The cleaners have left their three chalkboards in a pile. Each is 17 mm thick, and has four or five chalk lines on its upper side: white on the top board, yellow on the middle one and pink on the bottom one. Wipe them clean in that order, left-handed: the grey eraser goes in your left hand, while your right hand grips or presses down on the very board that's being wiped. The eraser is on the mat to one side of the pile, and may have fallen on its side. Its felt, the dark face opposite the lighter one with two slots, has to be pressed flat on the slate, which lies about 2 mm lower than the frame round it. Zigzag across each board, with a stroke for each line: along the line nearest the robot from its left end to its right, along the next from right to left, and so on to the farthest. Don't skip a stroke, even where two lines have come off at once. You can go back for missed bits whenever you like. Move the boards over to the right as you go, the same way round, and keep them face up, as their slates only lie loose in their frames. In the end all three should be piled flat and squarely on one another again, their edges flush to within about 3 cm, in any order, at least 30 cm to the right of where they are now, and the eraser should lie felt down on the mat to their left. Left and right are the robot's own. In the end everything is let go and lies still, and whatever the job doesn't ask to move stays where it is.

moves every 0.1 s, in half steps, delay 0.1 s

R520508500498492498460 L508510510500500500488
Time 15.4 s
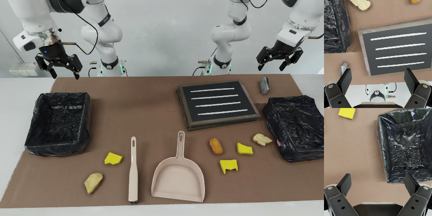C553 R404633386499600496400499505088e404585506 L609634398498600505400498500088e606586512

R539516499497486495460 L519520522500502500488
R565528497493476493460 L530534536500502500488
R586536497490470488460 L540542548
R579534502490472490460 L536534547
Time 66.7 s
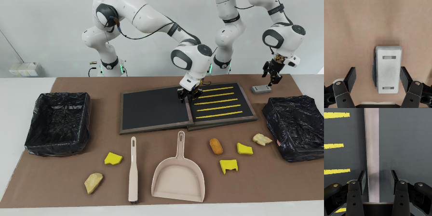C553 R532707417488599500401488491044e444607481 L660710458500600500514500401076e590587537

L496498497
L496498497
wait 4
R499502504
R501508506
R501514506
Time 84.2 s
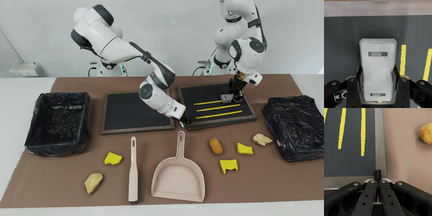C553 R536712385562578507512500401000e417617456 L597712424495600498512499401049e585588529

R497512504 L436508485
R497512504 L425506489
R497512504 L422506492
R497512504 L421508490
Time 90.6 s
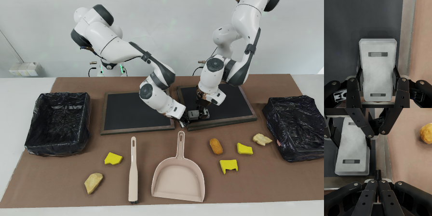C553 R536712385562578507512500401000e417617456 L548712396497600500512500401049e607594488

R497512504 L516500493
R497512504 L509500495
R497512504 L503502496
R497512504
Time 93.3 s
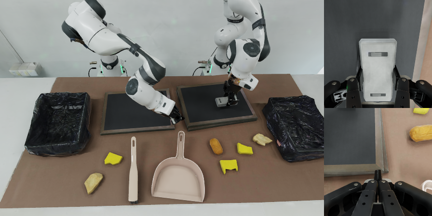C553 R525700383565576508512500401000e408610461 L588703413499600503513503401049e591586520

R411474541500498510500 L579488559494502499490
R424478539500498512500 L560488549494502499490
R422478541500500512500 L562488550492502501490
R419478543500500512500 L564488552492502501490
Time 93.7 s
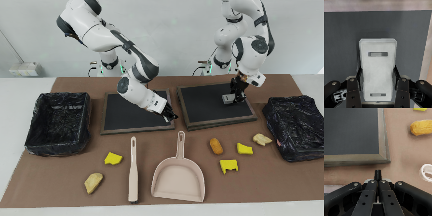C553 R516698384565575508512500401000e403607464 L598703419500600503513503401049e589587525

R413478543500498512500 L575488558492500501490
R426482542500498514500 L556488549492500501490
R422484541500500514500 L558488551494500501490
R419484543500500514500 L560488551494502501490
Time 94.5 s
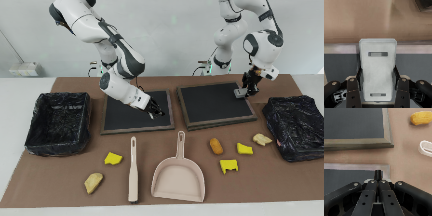C553 R499695387566575507512499401000e396599473 L617703430499600503513503401049e587588532

R413490545500498514500 L581490557492502499490
R426494542500500514500 L565488546492502497490
R426494542501500516500 L569490549494502497490
R426496542501500516500 L572490551495502495490
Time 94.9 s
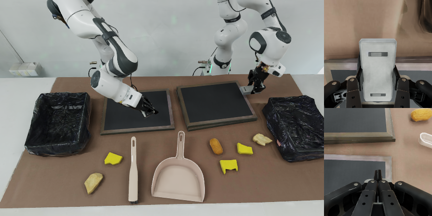C553 R491693388566574507513499401000e394596478 L627703435498600503514503401049e587588534

R421496543501500516500 L583490557495502495490
R434498539501500516500 L565490548494502497490
R432500541501502516500 L565490548494502497490
R434500541501502516500 L568490551494504497490
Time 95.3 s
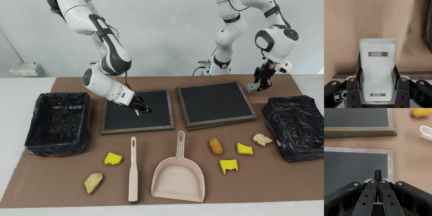C553 R483691389566575507513499401000e394593484 L639703441498600503514503401049e587588535

R428502542501500516500 L579490557494504497490
R438504540501500516500 L561490547492504497490
R436504539501502516500 L557508545492502497490
R436504539503502517500 L557524545495504495490
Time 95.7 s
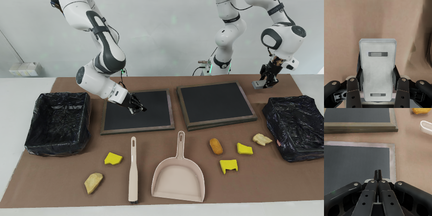C553 R477690391566574507513498401000e396591488 L648703446497600503514503401049e588588535

R436504539503502517500 L557532543495504495490
R430504538503502517500 L543554532494504497490
R428504540503502517500 L527574517494504497490
R428504540503502517500 L513578506494504499490
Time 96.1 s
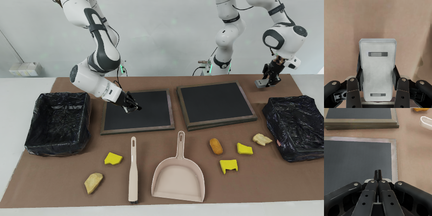C553 R469689392566574507513498401000e398589492 L655709452499600502514502401049e590587532

R428504538503502517500 L508574503
R435504537501502516500 L504556501
R441506536501502514500 L504542499
R449506536503502515500 L504528499
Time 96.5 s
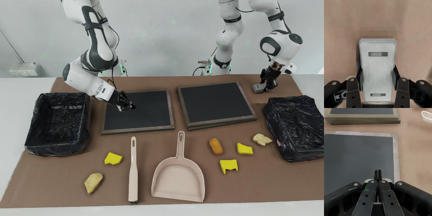C553 R462689393566575507513497401000e401588495 L656718452498600502514502401049e595586528

R455506535503502515500 L504522501496502497490
R466506533503502515500 L504514501497502495490
R474506532504502513500 L504508503495502495490
R478506533504502513500 L504506503495502495527
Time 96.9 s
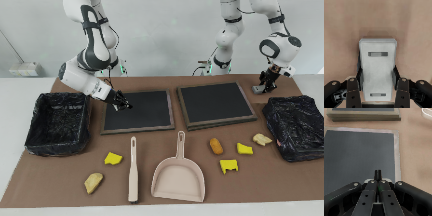C553 R459689393566575507514497401000e402587496 L656720452498600502513502401049e597585525

R480506531504502513500 L504504503495502495527
R478506531504504513500 L503504505494502497527
R478506531503504515500 L503504505496502497522
R479504525501502514500 L501504504496502497509
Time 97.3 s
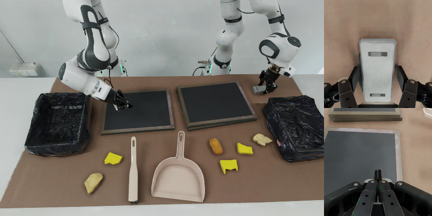C553 R459689395566575508513499401000e403587497 L656721451499600501513502401071e597585525

R483500515500502514500
R489494506496502511500
R492492499496502509500 L500496502
R494492497497500508500 L500494500
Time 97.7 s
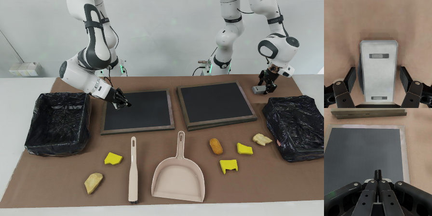C553 R457690398563577509513501401000e407586500 L656722452500600501512501401076e597585525

R498496498 L500494500
L500494500
L500494500
L500478500
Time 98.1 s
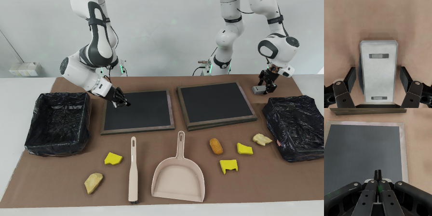C553 R457689398560579507513499401000e410586502 L656721452500600500512500401076e596585526

L498462502
R503500496 L495440503
R503500496 L495424503
R503500496 L475420492500500500505
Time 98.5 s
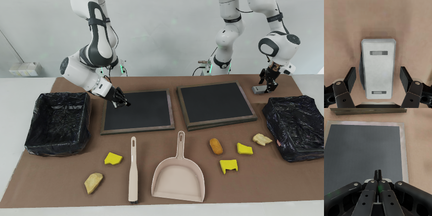C553 R457689398560579507513500401000e410586502 L656717452500600500512500401076e593586529

R503500496 L455424480500500498505
R503500496 L428448469501500496505
R503500496 L409470462503498494500
R503500496 L413488464503496496500
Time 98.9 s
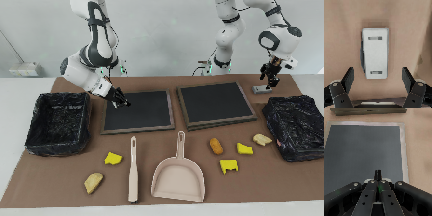C553 R457690398561579508512500401000e409586501 L650707448503600499511499401081e586588536

R501498496 L413498462503496496500
R501498496 L416502461503496496500
R499496494 L427502467503496496500
R499498496 L438502446
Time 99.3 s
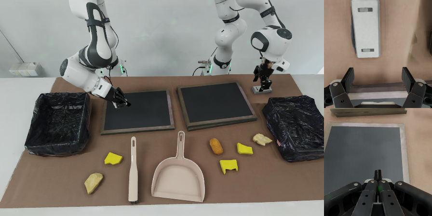C553 R457689398562578508512500401000e408586501 L638707443506600500511500401081e583589538

L451500430
L465500435
L473520434501496504500
L481536438503496505500
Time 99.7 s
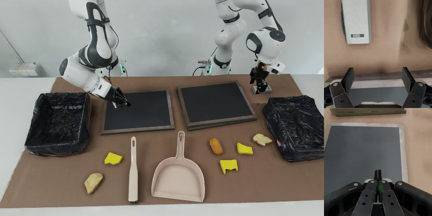C553 R457689397561579508513500401000e408586501 L633706437509600499511498401081e583589536

L485542445505496505500
L492546456505496505500
L498544467505496505500
L500540476504496503500
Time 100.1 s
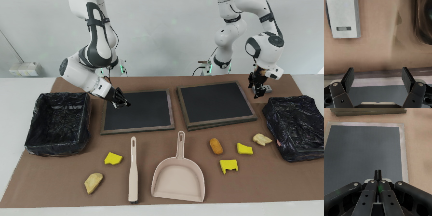C553 R457689397561579508513500401000e408586501 L631710433508600499511498401081e587588531

L502534480
L501530484
L500530486
L500528488
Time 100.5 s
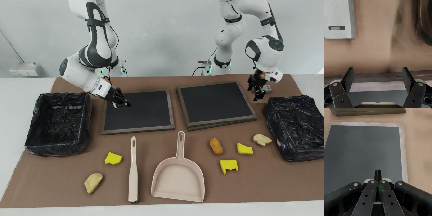C553 R457689397561579508513500401000e408586501 L631713432506600499512498401081e589587527

L500528488
L500530490
L500526490
L499522492
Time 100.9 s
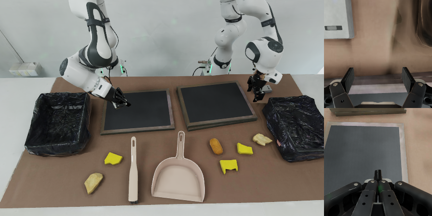C553 R457689397561579508513500401000e408586501 L631715431506600499512498401081e590586526

L499518492
L501516492
L501516492
L501516492
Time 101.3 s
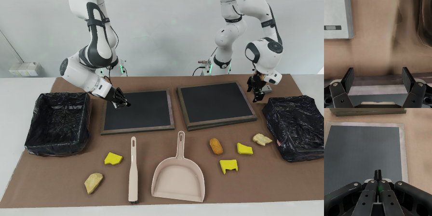C553 R457689397561579508513500401000e408586501 L631716431507600499512498401081e591586525

L499514492
L497512491
L498504489
L499498492
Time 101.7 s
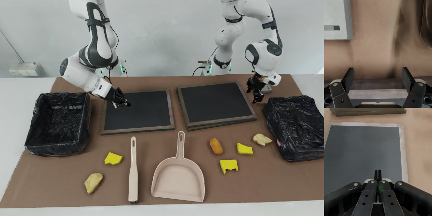C553 R457689397561579508513500401000e408586501 L631718431507600501513500401081e593586523

L501496494
L500496498
L502496502
L499498504
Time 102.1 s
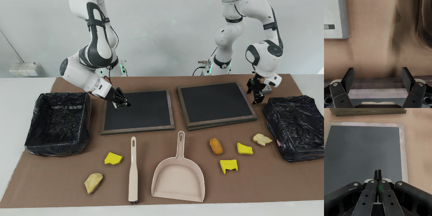C553 R457689397561579508513500401000e408586501 L631718430506600500513499401081e594586522

L501498504
L501498504
L499498504
L499498504
L499498504
L499498504
L499498504
L499498504
L500496502
hold
L493496505500498500500
L486496510500498502500
L478496508499498504500
L473496505499498506500
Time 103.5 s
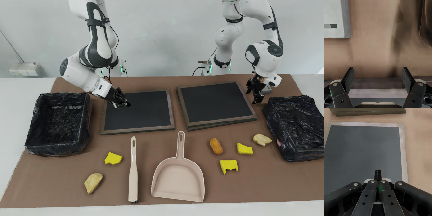C553 R457689397561579508513500401000e408586501 L631718430506600502513501401081e594586522

L464498500497498508500
L456498496496498509500
L446498495496498511500
L440498493496500513500
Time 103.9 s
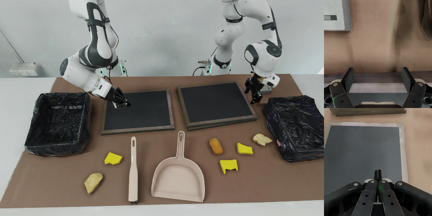C553 R457689397561579508513500401000e408586501 L627718430504600502514501401081e593586523

L426498491495500517500
L412500491497502520500
L401500486497504520500
L395500485497504520500
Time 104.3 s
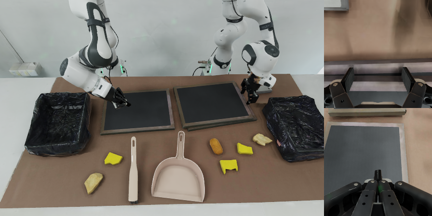C553 R457689397561579508513500401000e408586501 L620718429499600501514501401081e593586523

L389498482497504516500
L383500481498504512500
L381500481498502510500
L378500480499502508500
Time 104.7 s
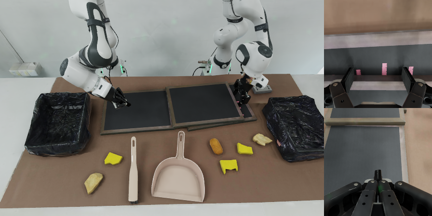C553 R457689397561579508513500401000e408586501 L607718427495600500512501401081e593586524

L378502480499502508500
L380502479498500510500
L380504479498500510500
L378506476498500510500
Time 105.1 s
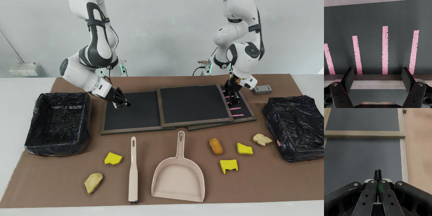C553 R457689397561579508513500401000e408586501 L593717426496600499511500401081e591586525

L376508476500500510500
L374510476500500512500
L372514477502500513500
L369520481504500513500
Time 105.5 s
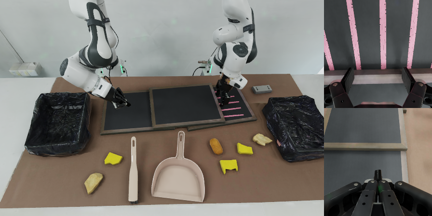C553 R457689397561579508513500401000e408586501 L579716424496600498510498401081e590587525

L374522480504500511500
L500500500500500500500
L500500500
hold
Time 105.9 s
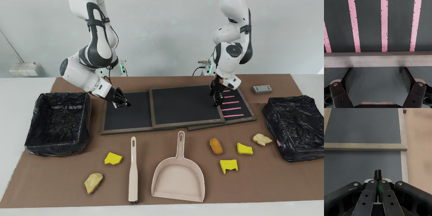C553 R457689397561579508513500401000e408586501 L573715423496600499510499401081e589587524

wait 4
L504484499
L510468500
L534460504501500494500
L556456506502500488500
L566474508503500484500
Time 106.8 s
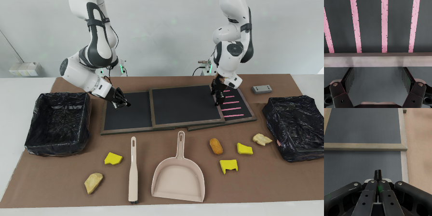C553 R457689397561579508513500401000e408586501 L575713424497600499511500401081e589587526

L566490508503500482500
L556504506502500486500
L537520507502500490500
L523528506
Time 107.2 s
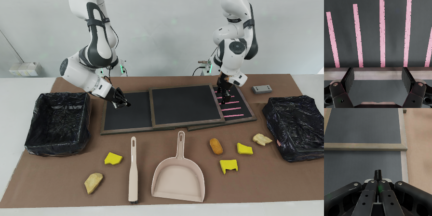C553 R457689397561579508513500401000e408586501 L583711424505600500511500401081e587587528

L511532504
L506530499
L503530496
L499532494
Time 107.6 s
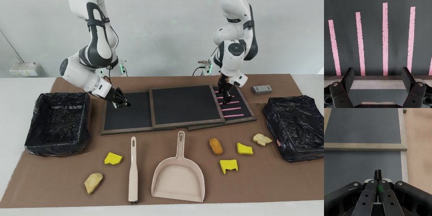C553 R457689397561579508513500401000e408586501 L586713426508600501511500401081e587587528

L497532493
L497532493
L495530493
L495526493
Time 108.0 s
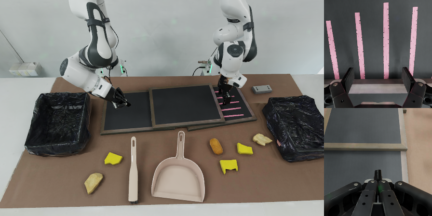C553 R457689397561579508513500401000e408586501 L586715426509600501511500401081e587587527

L495522493
L497518493
L497516491
L497514491
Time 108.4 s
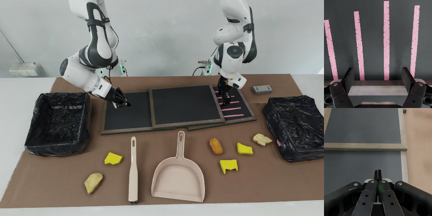C553 R457689397561579508513500401000e408586501 L586717426508600501511500401081e588587525

L497514493
L496510497
L496506497
hold
